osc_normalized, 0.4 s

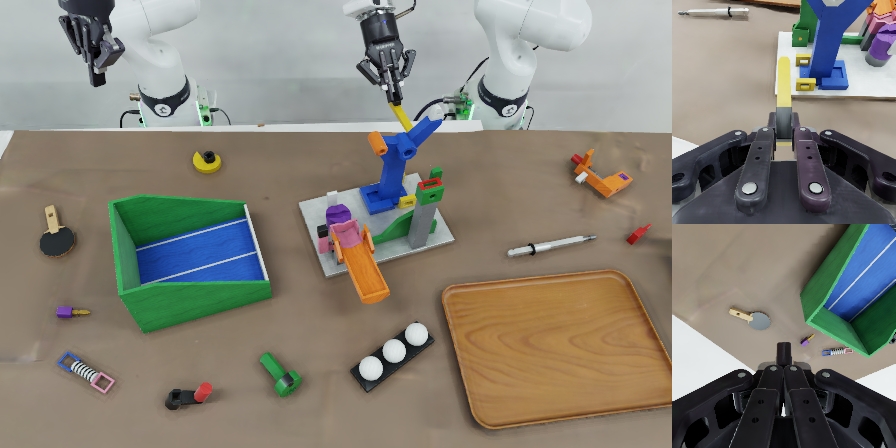R 350 -394 339, 19 -17 -97, 65 76 0, 0. L 155 119 135, 70 24 -68, 32 -95 -1, 16. Camera 1030 -45 896, -58 3 -82, 2 100 2

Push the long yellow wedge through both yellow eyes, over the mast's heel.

[0.000, 0.000, 0.000, 0.000, 0.000, 0.000, 1.00, 0.086, -0.019, -0.332, 0.001, -0.002, -0.027, 1.00]
